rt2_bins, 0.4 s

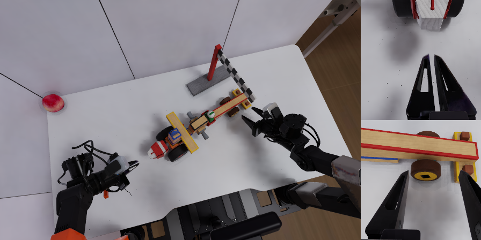R 338 -224 100, 81 35 -48, 35 -93 -9, 53. L 260 227 116, 25 -73 -64, -94 -34 2, 6. Camera 177 86 823, 27 -7 -96, -26 -97 0

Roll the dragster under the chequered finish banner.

0 142 113 115 130 129 128 109 128 128 128 128 128 128 240
